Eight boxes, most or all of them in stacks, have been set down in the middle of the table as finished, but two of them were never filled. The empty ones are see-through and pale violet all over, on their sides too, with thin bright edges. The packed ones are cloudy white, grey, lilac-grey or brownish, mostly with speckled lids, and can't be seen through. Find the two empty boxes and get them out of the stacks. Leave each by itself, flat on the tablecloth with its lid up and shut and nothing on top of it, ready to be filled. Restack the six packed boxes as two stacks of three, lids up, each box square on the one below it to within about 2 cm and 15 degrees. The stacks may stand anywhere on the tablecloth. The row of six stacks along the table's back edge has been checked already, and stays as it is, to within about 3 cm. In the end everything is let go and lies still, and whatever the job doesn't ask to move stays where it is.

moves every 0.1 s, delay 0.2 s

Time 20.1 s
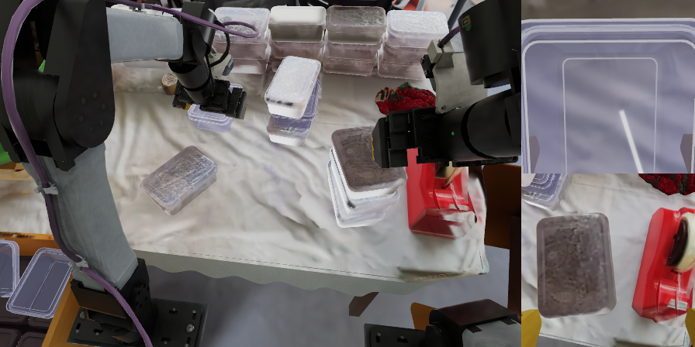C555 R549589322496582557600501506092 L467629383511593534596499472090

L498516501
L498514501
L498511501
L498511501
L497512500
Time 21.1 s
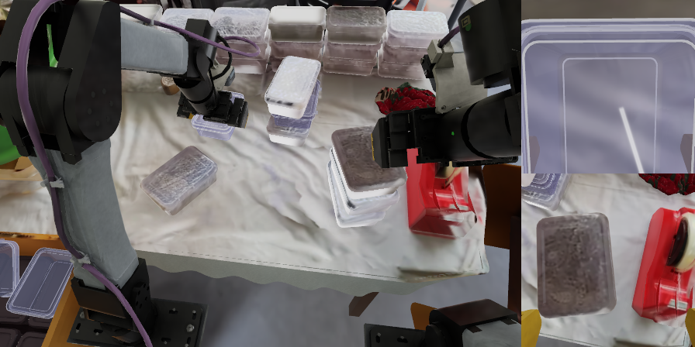C555 R549589322496582557600501506092 L467636384511593535596499472090

L497505499
L497506498
L498505498
L499504499
hold
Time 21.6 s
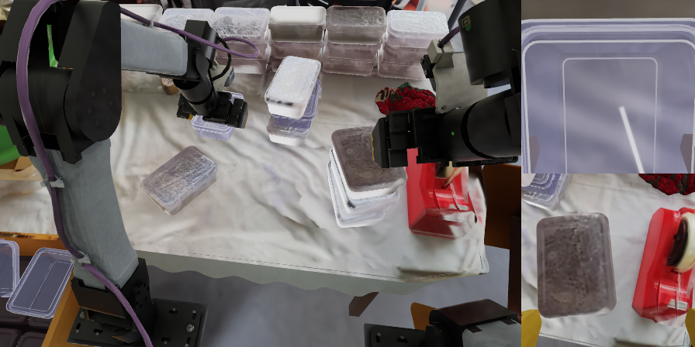C555 R549589322496582557600501506092 L467637384511593535596499473090

hold
hold
hold
L500499500500500500514
hold
hold
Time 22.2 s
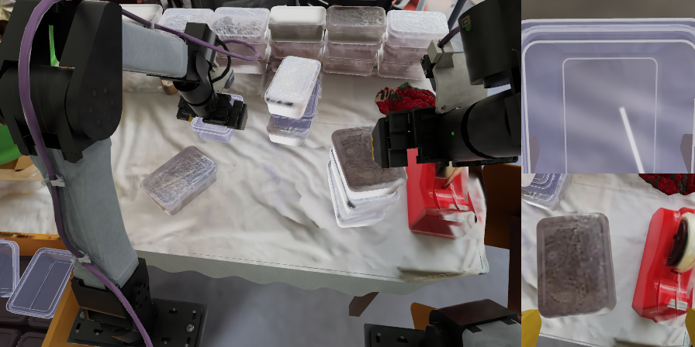C555 R549589322496582557600501506092 L467637384511593535596499472091

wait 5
L499489496
L497479491
L496458483
L494438477
L499422474501501500500
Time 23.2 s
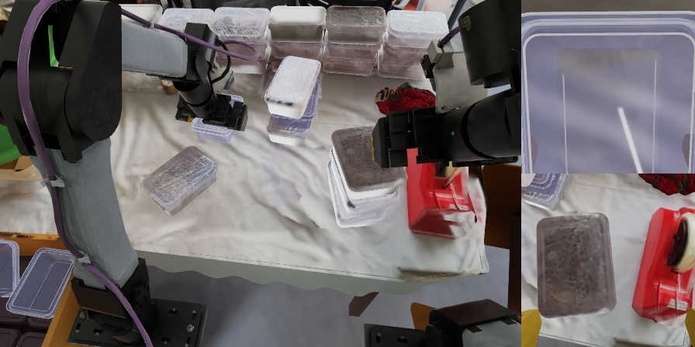C555 R549589322496582557600501506092 L466633381511594533596498472092

L503418473500502500500
L518424476497503501500
L529432474494503502500
L540452477493503502500
L540469481492501503500
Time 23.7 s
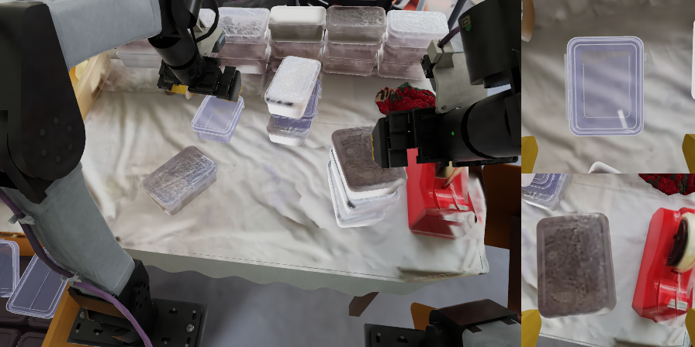C555 R549589322496582557600501506092 L472602377515592537595498468092

L534485486491498504500
L522496490491497504500
L524496494493497504500
L528492497495497504500
L536489501497498503500
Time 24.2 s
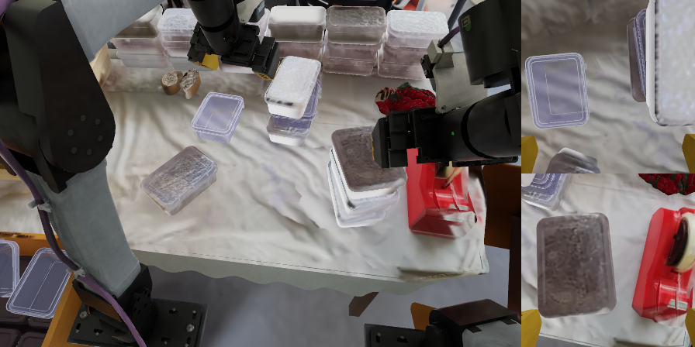C555 R549589322496582557600501506092 L487595375515594530593497465092

L530492498497498503500
L523497497496497504500
L517499497497496504500
L517500498497497504500
L515501497498497503500
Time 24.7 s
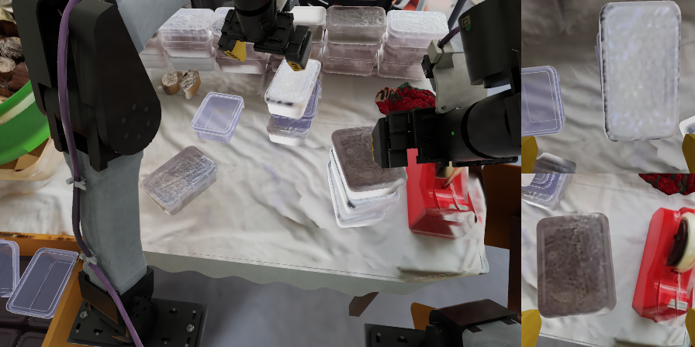C555 R549589322496582557600501506092 L499592377515595528593496463092

L513500497498497503500
L507499497499497503500
L504502497499498503500
L502505497499498503500
L503507497499498503500
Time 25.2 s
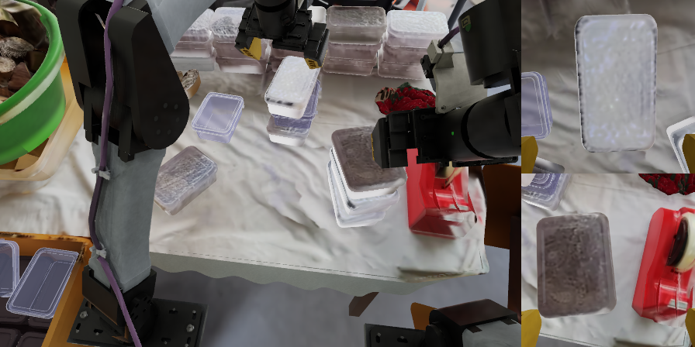C555 R549589322496582557600501506092 L505593377514595526593496464092

L504510498499498503500
L505512498500498503500
L504510498500498503500
L502508499500498503500
L501503500
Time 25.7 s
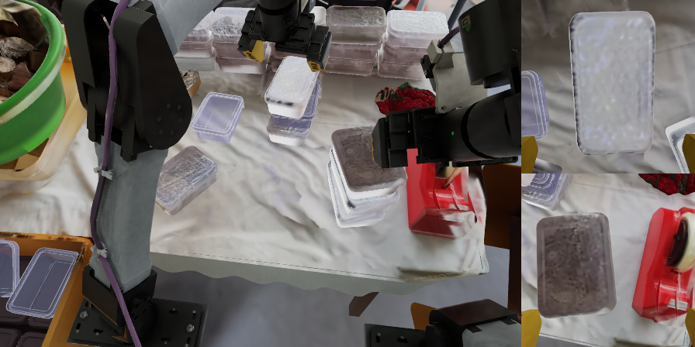C555 R549589322496582557600501506092 L506595377513596525593496464092

L501503500
L501503500
L501503500
L501503500
L501502500
hold
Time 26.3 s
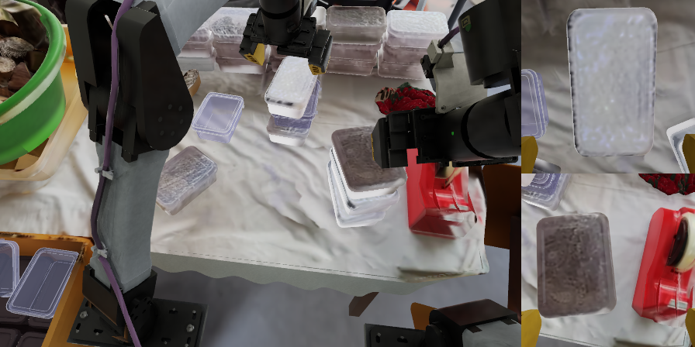C555 R549589322496582557600501506092 L506596377512596526594498465092

hold
hold
hold
hold
L502506501
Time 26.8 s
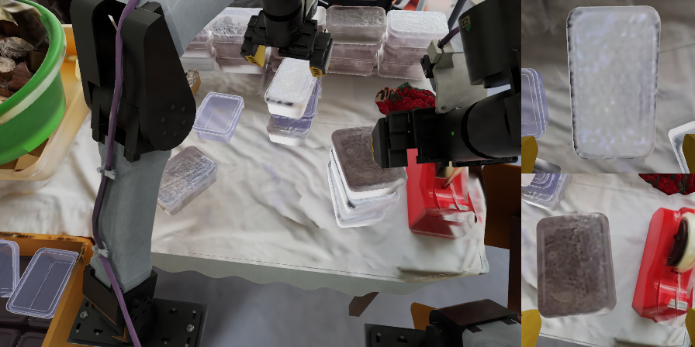C555 R549589322496582557600501506092 L506597377511596526594499466092

L503514503
L504525506
L505531507
L505523507
L505520508
L505519508
L504519507
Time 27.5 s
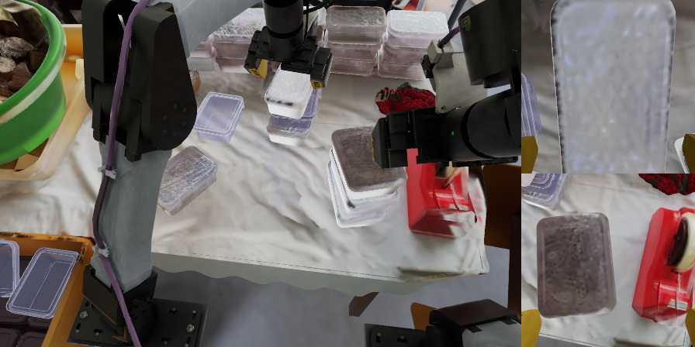C555 R549589322496582557600501506092 L507605378510596525594499466092

L502518507
L499516506
L497514506
L496513506
L497510505
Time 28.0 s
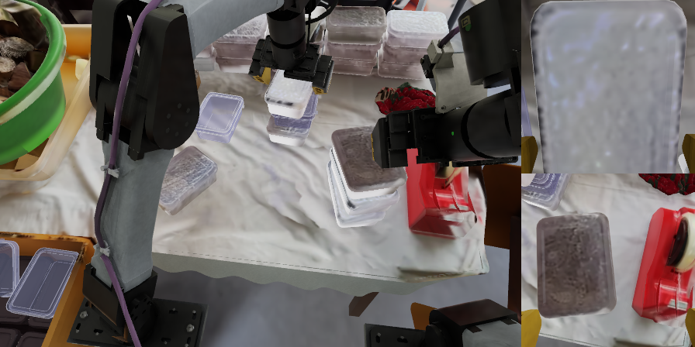C555 R549589322496582557600501506092 L509610380511596526594499466092

L499511503
L499513502
L499512501
L498511500
L498508500
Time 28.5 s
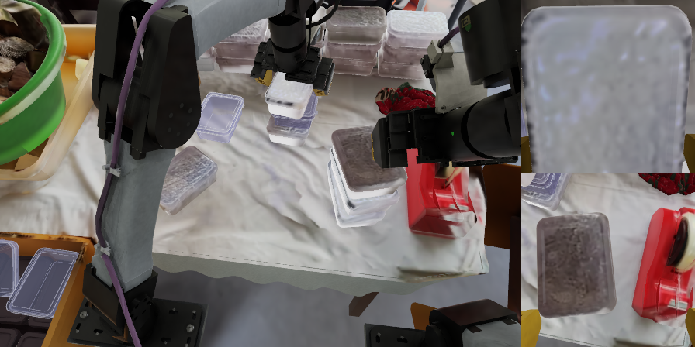C555 R549589322496582557600501506092 L509612381511596527594498466092

L497506500
L497506500
L496506500
L497505499
L498503500
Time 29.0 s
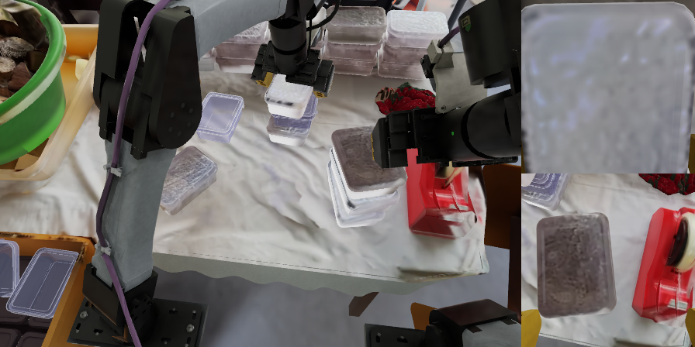C555 R549589322496582557600501506092 L509614381511596526594499466092

hold
hold
hold
hold
hold
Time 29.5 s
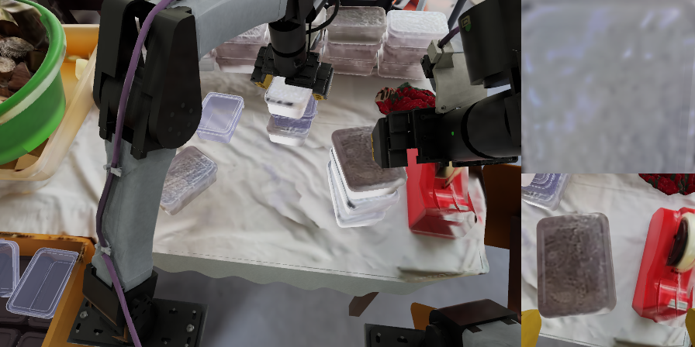C555 R549589322496582557600501506092 L509614381511596526594499465092

hold
hold
hold
L501500499500501500470
L501500499500501500470
L501500500500501500484
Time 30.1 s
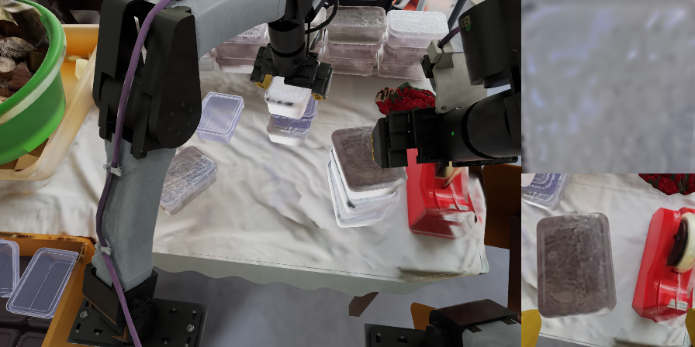C555 R549589322496582557600501506092 L509614381511596526594499465076

L500500500500500500490
L500500500500500500490
L500500499500500500490
L500500500
hold
L500489500
L500479500
L492464494500501500490
L483452488501502499490
L471462480501504499490
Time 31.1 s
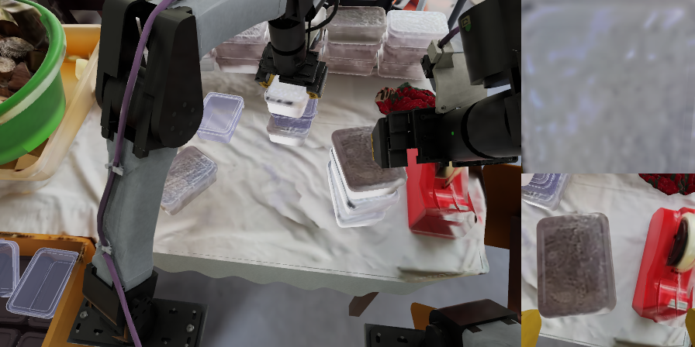C555 R549589322496582557600501506092 L508612381510597524593499464072

L463468474503506498490
L460475471504508498490
L474478482506507497490
L479482488507508496490
L479487488508509495490
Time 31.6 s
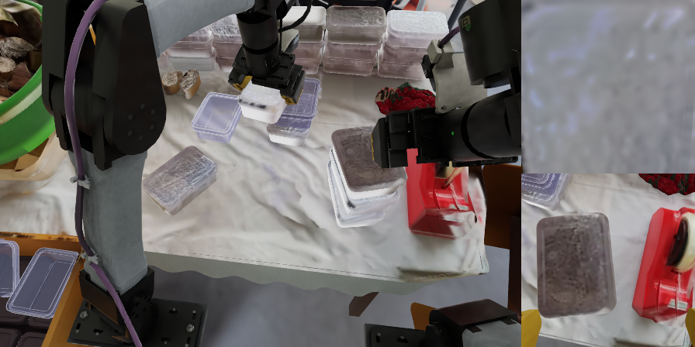C555 R549589322496582557600501506092 L494609371509598519591500460072

L471489481507510496490
L477484487507508496490
L479482490508509495490
L479486489508511495490
L472491481507512496490
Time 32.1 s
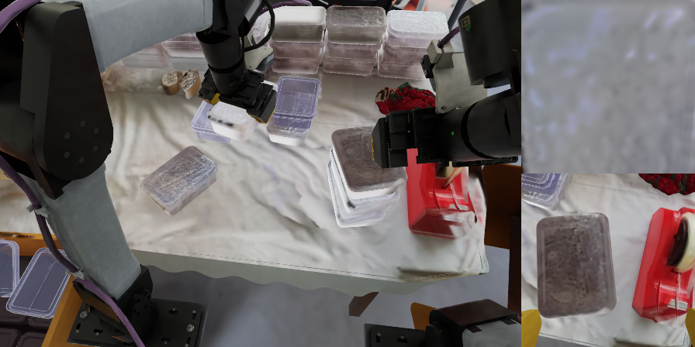C555 R549589322496582557600501506092 L483610364512598518587499451072

L478489485506510497490
L480488487507510496490
L479489486507511496490
L471494479506511496490
L478491484506509497490
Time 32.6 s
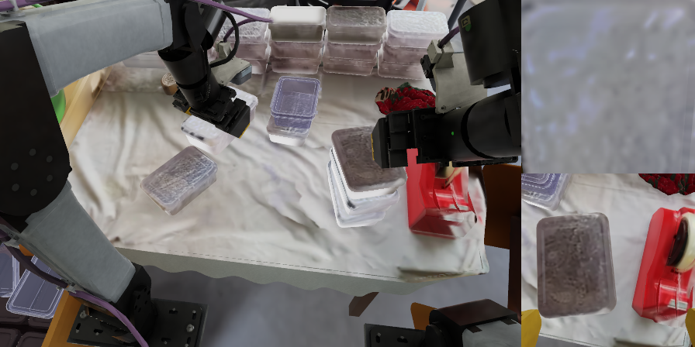C555 R549589322496582557600501506092 L470613355516597517581497442072

L480492485506510497490
L479494485506511497490
L473497478505511497490
L480494485505508498490
L486498487505508497490
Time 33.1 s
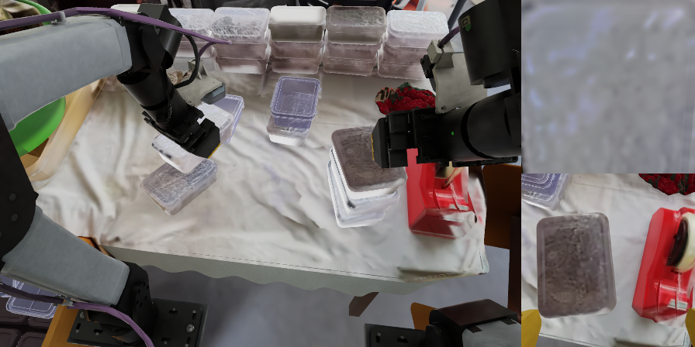C555 R549589322496582557600501506092 L459615347518597516577496436072

L489503489505507497490
L488508486504506497490
L490502492504504498490
L497500499506504498490
L502500503507503497490
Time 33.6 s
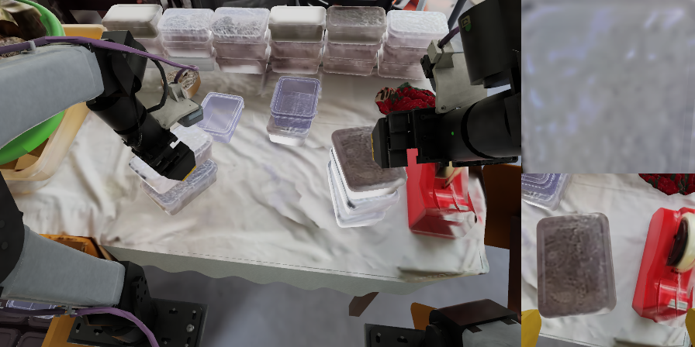C555 R549589322496582557600501506092 L451621341519597514574495433072

L503503502506502497490
L503502503505501497490
L502499505506501497490
L503496505506501497490
L503498504505500498490
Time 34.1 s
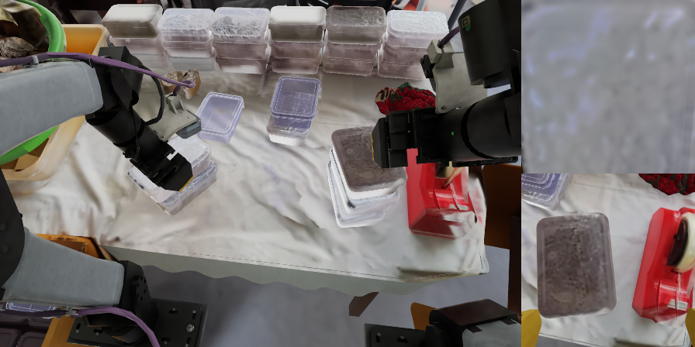C555 R549589322496582557600501506092 L450625340520597516572496431072

L503499503504500498490
L503502502503500498490
L503501500
L502500499
L502500497
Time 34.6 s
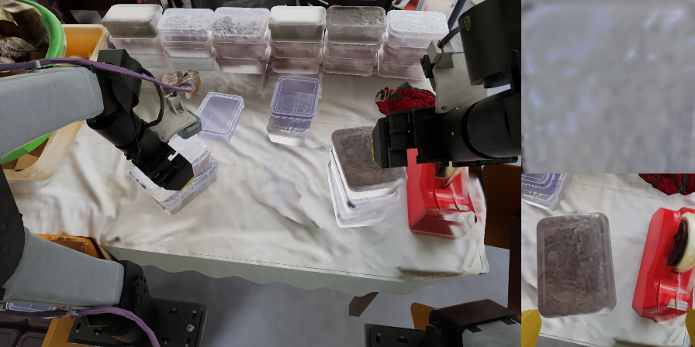C555 R549589322496582557600501506092 L450625342521596519572498430072

L502500497
L502500497
L502500497
L502500497
L502500497
L502500497
L502500497
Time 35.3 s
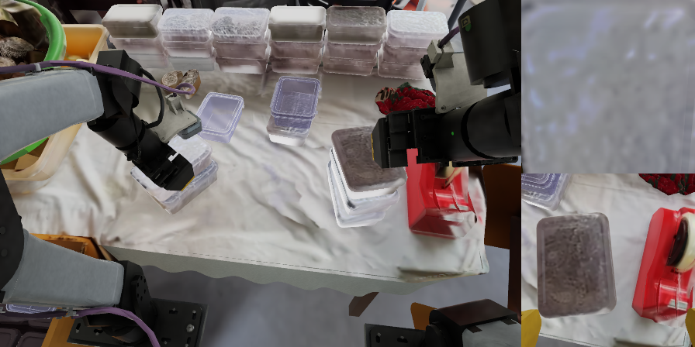C555 R549589322496582557600501506092 L450625342521596520572499430072

L502500498
L502500498
L502500498
L502500498
L501500498
hold
L501500499500500499521
L501500499500500499521
L500499500500500500515
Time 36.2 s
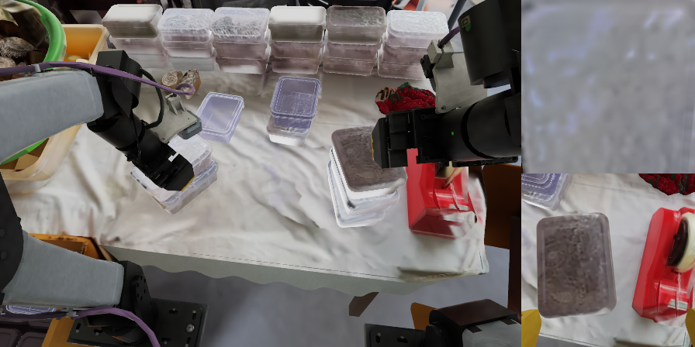C555 R549589322496582557600501506092 L451626341523596519571497430084

L498497504
L497496506502499502500
L497496506502499502500
L497496506502500502500
L497496506502500502500
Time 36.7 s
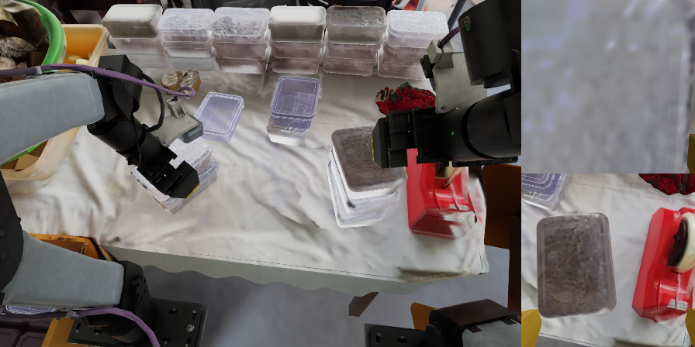C555 R549589322496582557600501506092 L452626340524596517571495430092

L495486503502500502500
L493478499
L489459492
L486446486
L494440488498500500500
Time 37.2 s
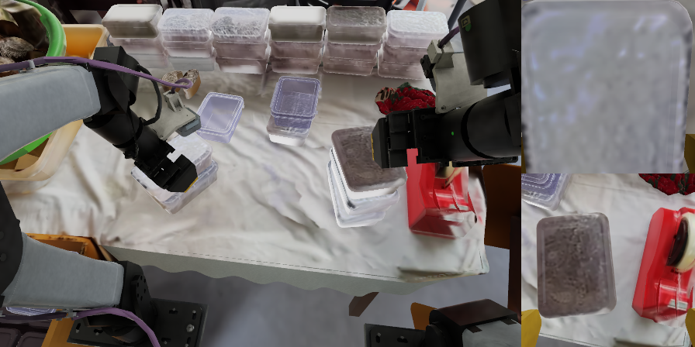C555 R549589322496582557600501506092 L449617341522595521573498431092

L505442489496499500500
L521467497492497498500
L531489504490494498500
L535507512488492497500
L524510511491491498500
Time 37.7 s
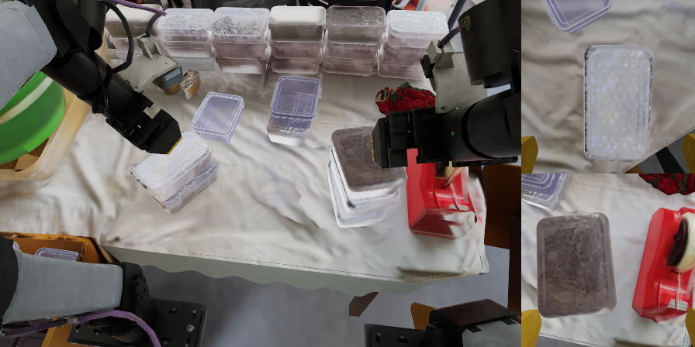C555 R549589322496582557600501506092 L453598344523594524573499432092

L522505517494489499500
L525503522497488499500
L533503529497487498500
L525505524497489498500
L525505525497488498500
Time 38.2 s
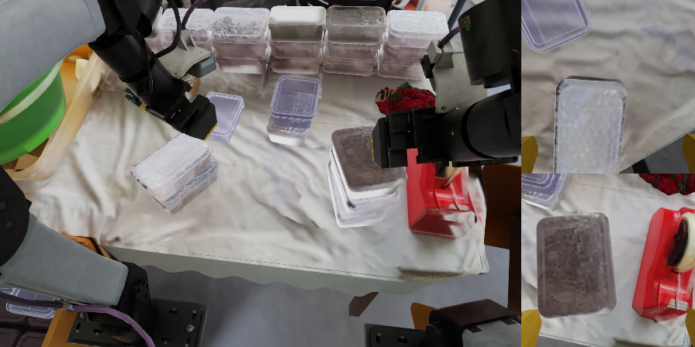C555 R549589322496582557600501506092 L466601351523596516580490441092

L527505526498487498500
L534505530497487498500
L527506524498489499500
L526506525498489499500
L527506525497488499500
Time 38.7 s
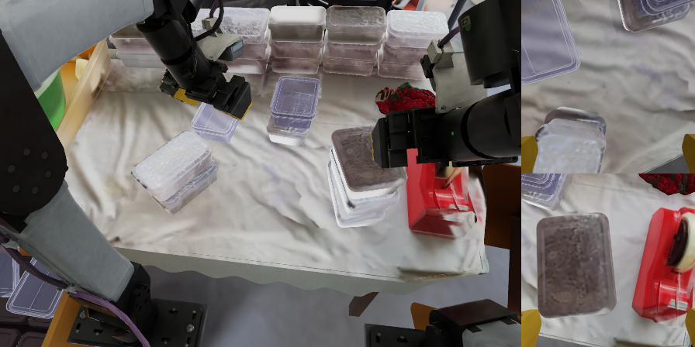C555 R549589322496582557600501506092 L477602359524596515586486451092

L533506529497488498500
L526507521497490499500
L525509519496490499500
L527508521496490499500
L532508526496490499500
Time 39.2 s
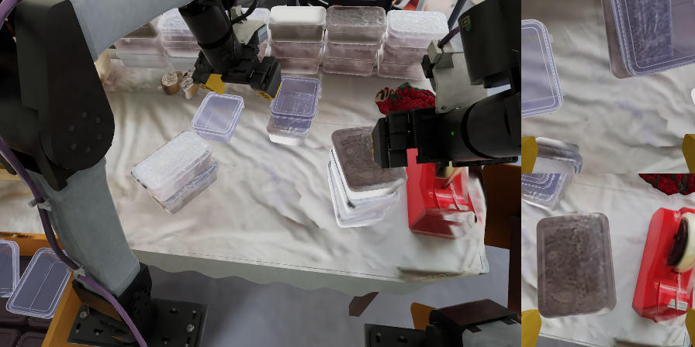C555 R549589322496582557600501506092 L489603370526595516591482463092

L526510519495492500500
L521513513495493500500
L516515509495494501500
L515515509496495501500
L515515509496496501500
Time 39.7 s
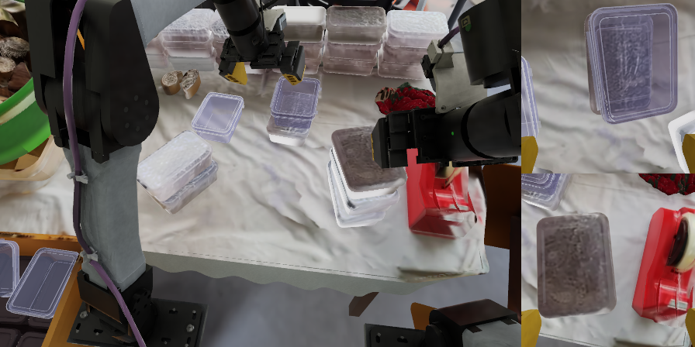C555 R549589322496582557600501506092 L498604378527595515593478471092

L512514507496496501500
L508512504497497502500
L505513501497498502500
L504515500498499502500
L504517501
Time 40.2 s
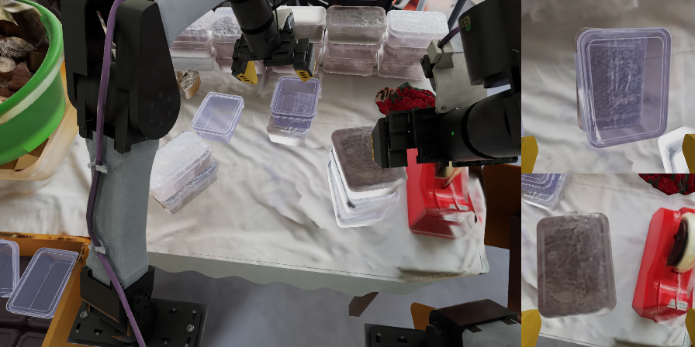C555 R549589322496582557600501506092 L502606381527595515594477476092

L504519502
L505522502
L504522501498500503500
L502521500497500503500
L502518500498500503500
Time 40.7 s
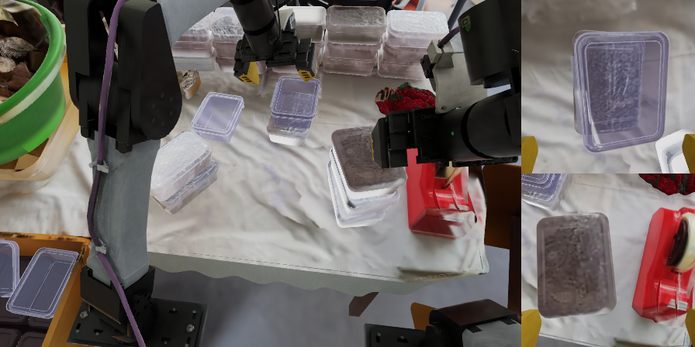C555 R549589322496582557600501506092 L503607381528595515594476476092

L501516500498500502500
L501515500498501502500
L501515500498501502500
L500514499498501502500
L500510499
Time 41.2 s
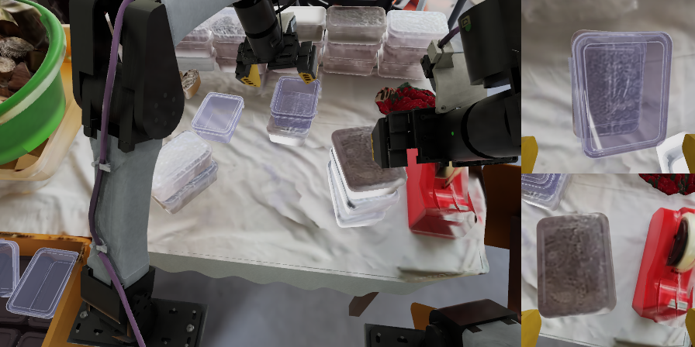C555 R549589322496582557600501506093 L504609382527595514594477477092

L500504499
hold
hold
hold
hold
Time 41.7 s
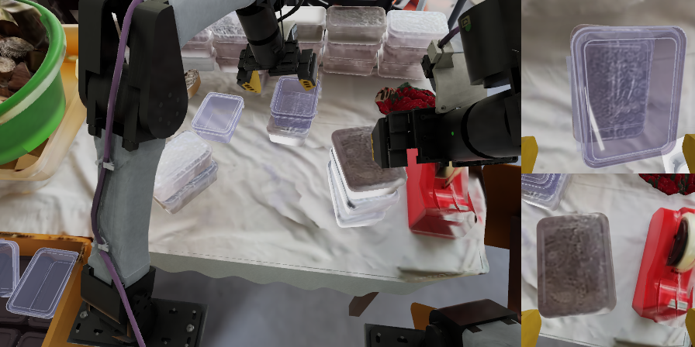C555 R549589322496582557600501506093 L504612381526596513595478477092

L504502498
L508505496500502500500
L509508496500503500500
L509510497
L507514501
L505517503
L508515503
